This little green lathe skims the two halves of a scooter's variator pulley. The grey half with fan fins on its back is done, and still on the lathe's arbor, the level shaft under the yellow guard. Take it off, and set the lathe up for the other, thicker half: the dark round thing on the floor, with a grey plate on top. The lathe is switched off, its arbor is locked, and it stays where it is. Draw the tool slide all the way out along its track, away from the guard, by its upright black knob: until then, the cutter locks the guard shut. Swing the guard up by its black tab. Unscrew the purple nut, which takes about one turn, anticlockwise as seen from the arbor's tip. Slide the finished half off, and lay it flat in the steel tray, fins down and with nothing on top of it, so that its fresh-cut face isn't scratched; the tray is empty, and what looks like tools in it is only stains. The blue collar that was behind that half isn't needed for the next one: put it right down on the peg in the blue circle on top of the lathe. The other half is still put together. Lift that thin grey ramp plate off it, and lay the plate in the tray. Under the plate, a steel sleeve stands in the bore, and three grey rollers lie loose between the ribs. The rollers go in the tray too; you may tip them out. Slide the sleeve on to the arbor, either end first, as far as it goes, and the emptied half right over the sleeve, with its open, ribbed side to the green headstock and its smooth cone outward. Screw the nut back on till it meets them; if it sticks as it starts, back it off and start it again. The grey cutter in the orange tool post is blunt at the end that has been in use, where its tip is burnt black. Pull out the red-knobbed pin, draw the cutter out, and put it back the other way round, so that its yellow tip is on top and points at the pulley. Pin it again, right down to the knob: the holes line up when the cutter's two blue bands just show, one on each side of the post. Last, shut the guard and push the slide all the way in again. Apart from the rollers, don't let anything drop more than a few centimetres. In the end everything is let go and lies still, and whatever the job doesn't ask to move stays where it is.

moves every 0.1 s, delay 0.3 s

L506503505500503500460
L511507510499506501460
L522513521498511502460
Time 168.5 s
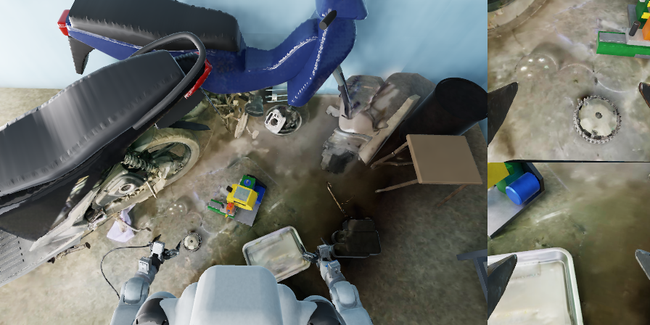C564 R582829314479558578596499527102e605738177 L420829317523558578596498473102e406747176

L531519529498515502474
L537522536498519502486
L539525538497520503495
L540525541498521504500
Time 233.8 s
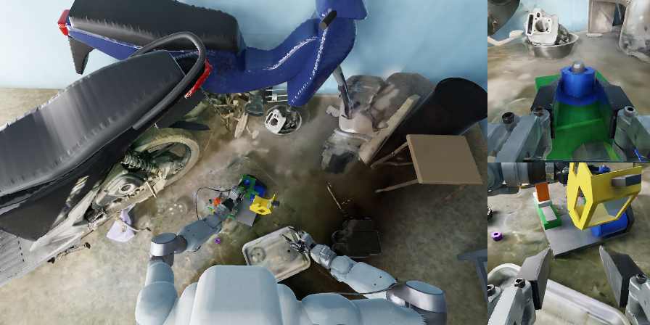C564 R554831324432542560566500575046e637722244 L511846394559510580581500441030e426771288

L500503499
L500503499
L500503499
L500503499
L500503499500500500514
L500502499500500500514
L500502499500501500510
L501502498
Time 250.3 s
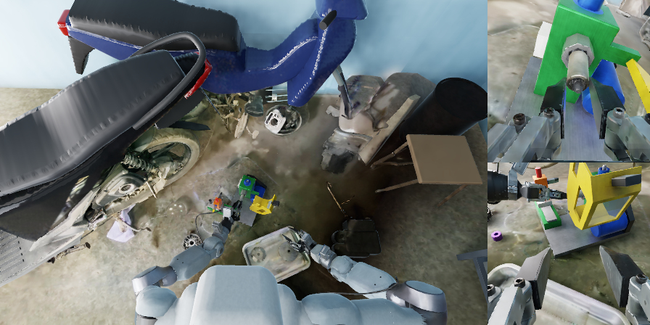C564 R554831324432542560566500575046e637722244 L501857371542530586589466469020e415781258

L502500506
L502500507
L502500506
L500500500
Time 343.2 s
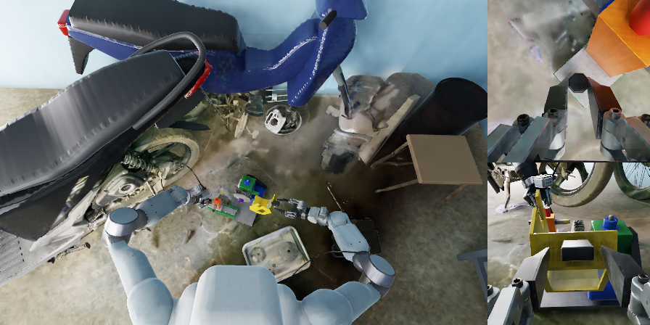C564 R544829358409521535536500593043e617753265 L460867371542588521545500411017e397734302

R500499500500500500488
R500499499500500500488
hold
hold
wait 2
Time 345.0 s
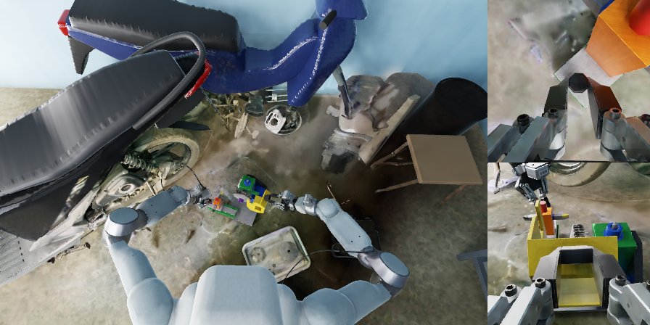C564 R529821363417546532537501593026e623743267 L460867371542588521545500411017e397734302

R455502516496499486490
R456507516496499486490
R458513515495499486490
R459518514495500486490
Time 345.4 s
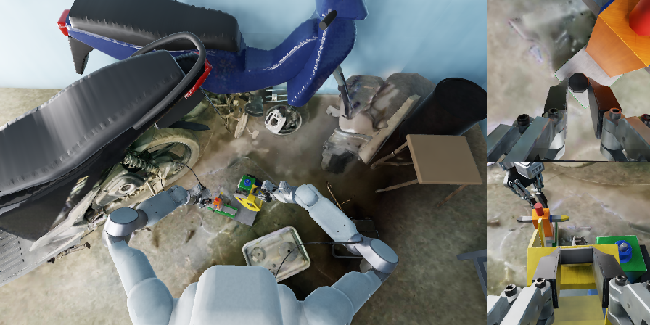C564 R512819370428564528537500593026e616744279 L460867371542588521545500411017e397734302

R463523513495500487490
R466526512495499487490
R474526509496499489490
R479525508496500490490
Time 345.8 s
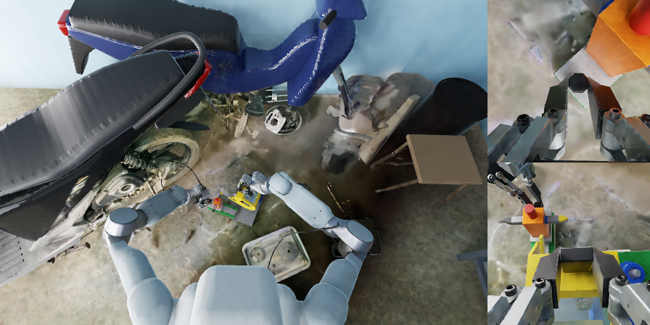C564 R496826376444580522537500593026e600746295 L460867371542588521545500411017e397734302

R484523506497500492490e464486524
R488521504497499492490
R491517503498499494490
R492515503499500496490
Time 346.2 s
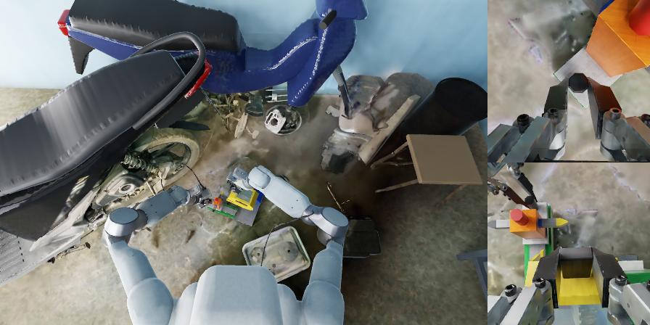C564 R486836380457589517537500593026e582745307 L460867371542588521545500411017e397734302

R495508501
R498503500e496495504
Re498494503
hold
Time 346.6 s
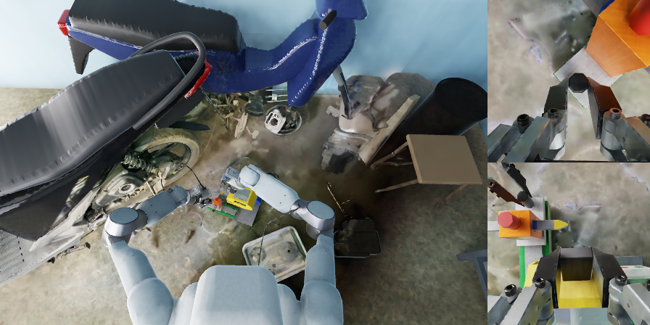C564 R483843381464592515536499593026e572742312 L460867371542588521545500411017e397734302

hold
hold
R499500500500499500521
R499500500500500500521
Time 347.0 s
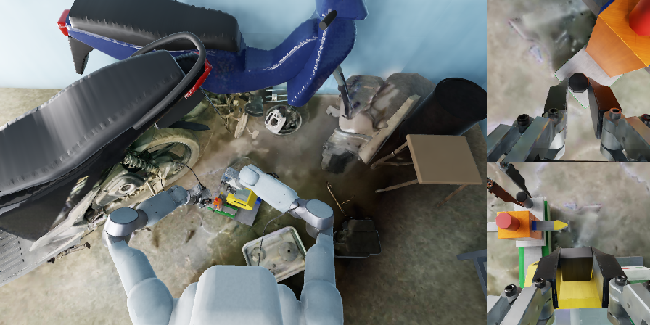C564 R483843381464592515537499593026e572741312 L460867371542588521545500411017e397734302

R499500500500500500516
R501500501500500500505
hold
R501500502
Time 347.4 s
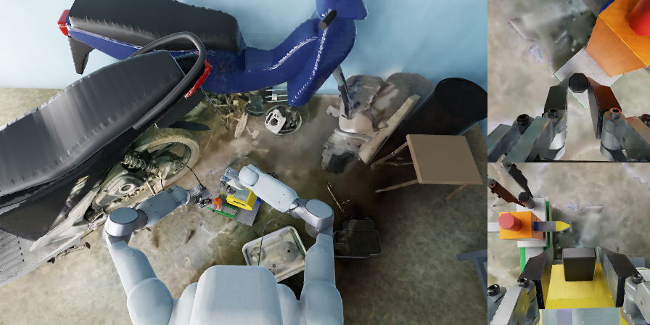C564 R482843381464592514536500593043e571741312 L460867371542588521545500411017e397734302

R501500502
R504491500
R508482499
R517471496501501501500
R525465493502501501500
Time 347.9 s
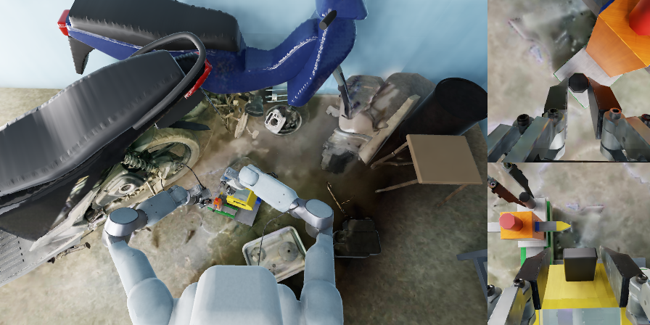C564 R482843380463592514536500593046e573740313 L460867371542588521545500411017e397734302

R538467481503503503500e557467490 L508500498
R546470470504505505500e569477474 L515500495
R551474462503505506500 L521500493
R546471460503505508500 L523500492
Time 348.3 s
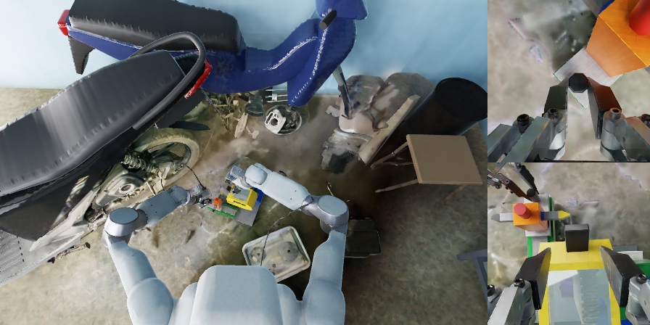C564 R490831378461591516539500592046e585730312 L460867371542588521545500411017e397734302

R542471464504505508500 L516500495
R541473467503505507500e550476452 L508500497
R528479475502504506500e533477466 L503500499
R521486484502502503500 L503501500
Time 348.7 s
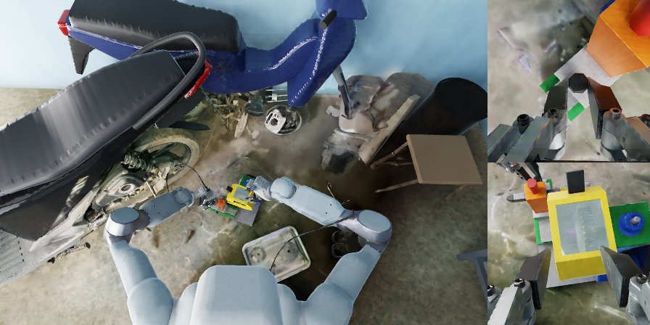C564 R512821364456586525547499588046e612723297 L466867369541589521545500411017e397734303

R509493492 L502501500
R503497499 L502500499
R500498501 L502500499
R500498502 L502501500
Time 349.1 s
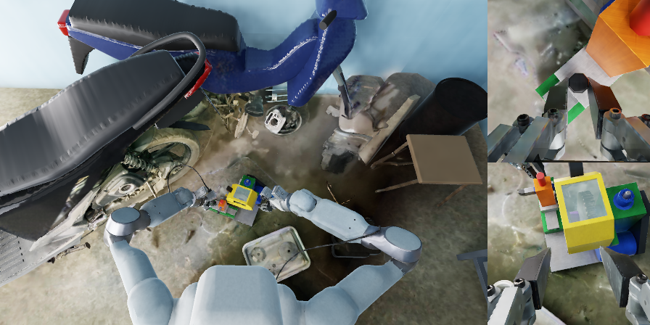C564 R522814355451582529551500586046e625716283 L466867369541589521545500411017e398735303

R501499502 L502501500
R501499502 L502500500
R501499502 L502500499
R501499502 L502501499
R501499502 L502501500
R501499502 L502500500
L502500499
L505501498
L508501498
L508500497
L509500497
L510500497
L510500497
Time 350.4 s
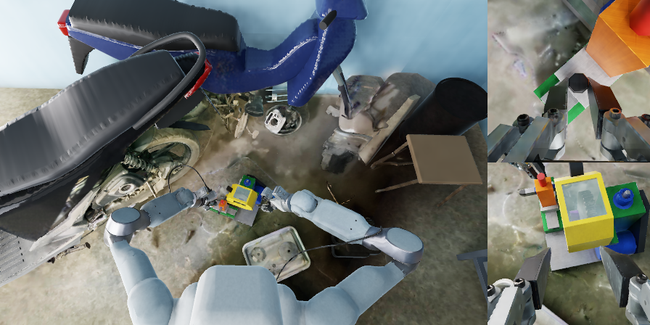C564 R523813355451582529551500586046e626716282 L467867369541589521545500411017e398735303

L510500497
L510500496
L510500496
L510500497
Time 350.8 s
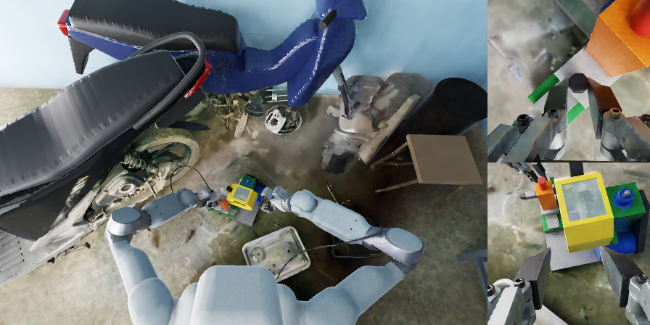C564 R523813355451582529551500586046e626716282 L470867368541589521545500411017e398735303

L510501496
L510501496
L510500496
L510500496
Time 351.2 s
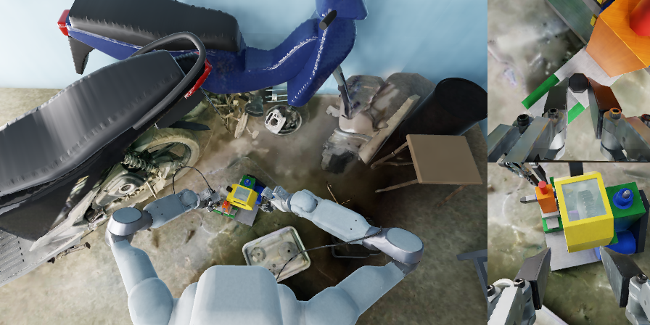C564 R523813355451582529551500586046e626716282 L472867367541589521545500411017e399735303

L509501497
L509500497
L510500496
L509500497
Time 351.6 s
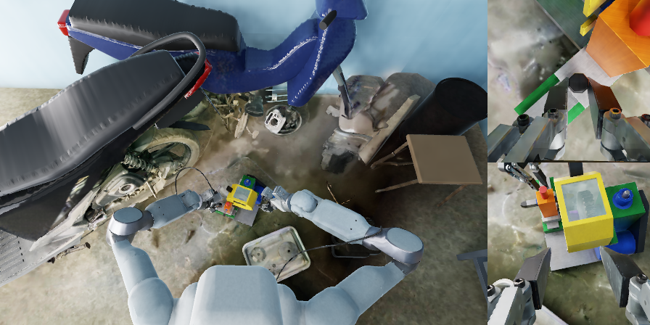C564 R523813355451582529551500586046e626716282 L475867366541589521545500411017e399736303

L506500498
L504500499
L503500499
L503500499
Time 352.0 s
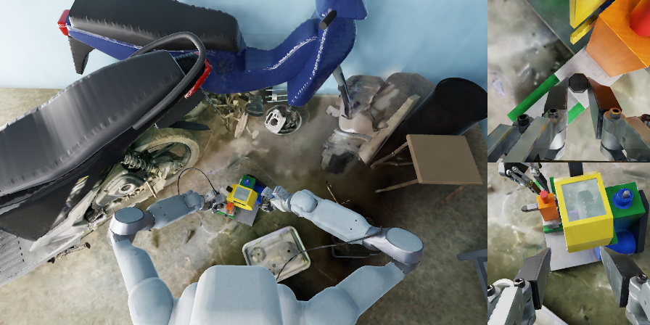C564 R523813355451582529551500586046e626716282 L477867365541589521545500411017e400736304

L503500499
L503500499
L503500499
L503500499
L504500498
L505500498
L505500498
L504500498
L504500499
L504500499
L503500499
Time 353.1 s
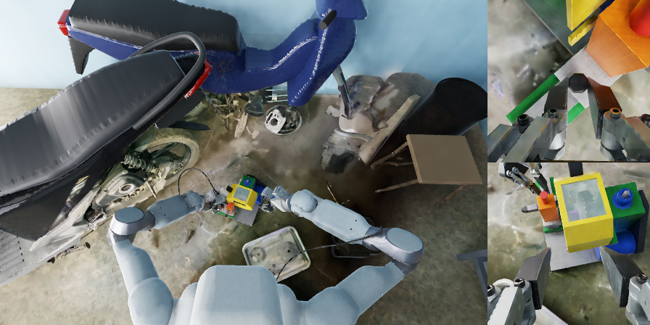C564 R523813355451582529551500586046e626716282 L477867365541589521545500411017e400736304

L503500499
L503500499
L503501499
L502500499500500500517
L501500500500500500517
L501500499500500500513
hold
L497493498
L494486496
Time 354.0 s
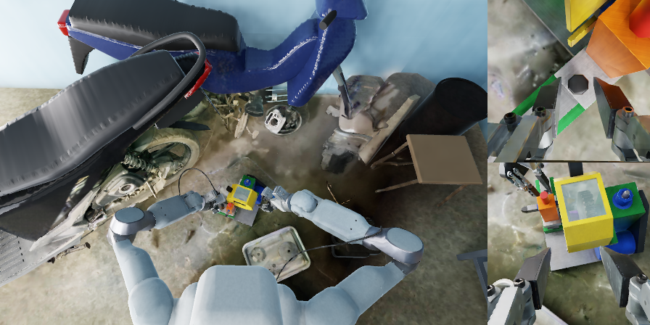C564 R523813355451582529551500586046e626716282 L477867365541589522545501411030e400736304

L487474494
L485467490
L481460480
L481456470
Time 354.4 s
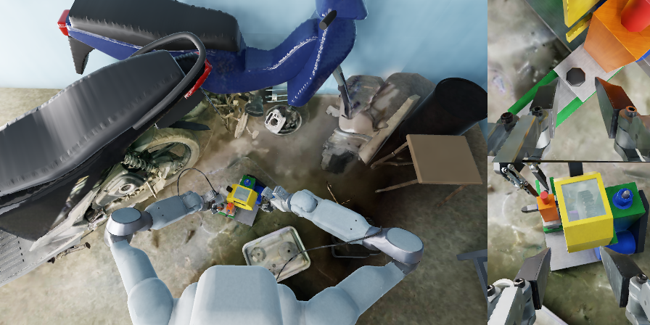C564 R523813355451582529551500586046e626716282 L475864363541589521546500411032e396733302

L482458468
L486461470
L491472478
L494481485
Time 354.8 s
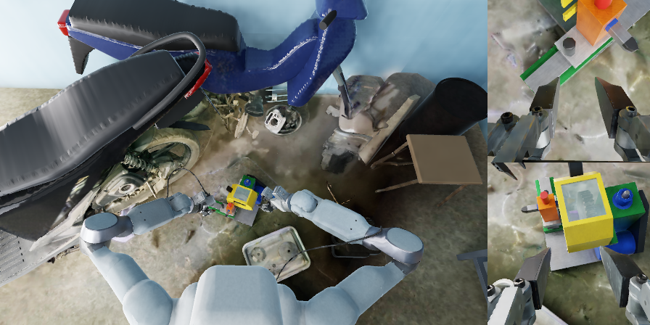C564 R523813355451582529551500586046e626716282 L466848355540589522546501411032e383723294

L498490491
L499496496
L501499498
hold
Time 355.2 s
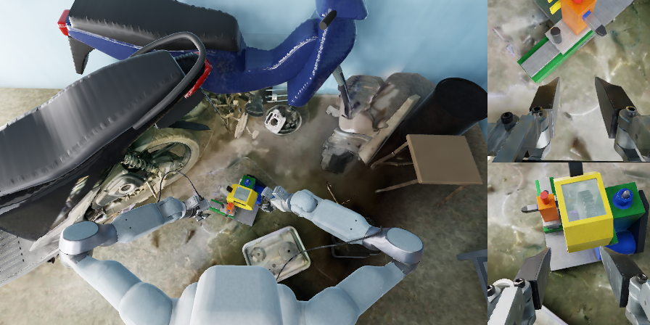C564 R523813355451582529551500586046e626716282 L462838348541589522546501411032e375716286

hold
hold
hold
hold
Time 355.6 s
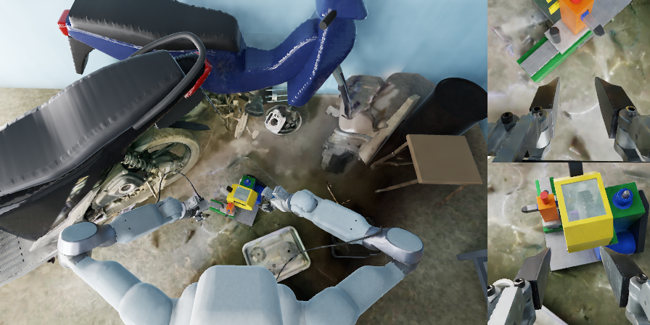C564 R523813355451582529551500586046e626716282 L462838348541589522546501411032e375716285

hold
hold
hold
hold
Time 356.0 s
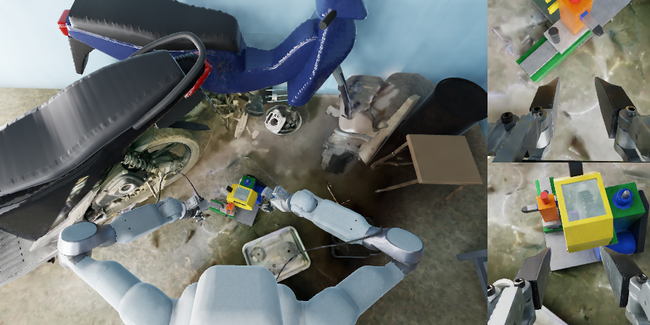C564 R523813355451582529551500586046e626716282 L462838347541589522545501411032e375716285

hold
hold
hold
hold
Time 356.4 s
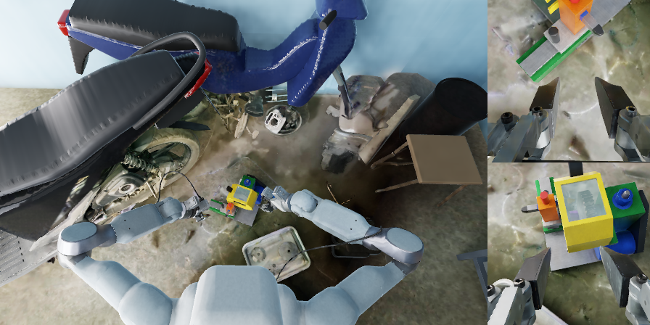C564 R523813355451582529551500586046e626716282 L462838347541589522545501411032e375716285

done
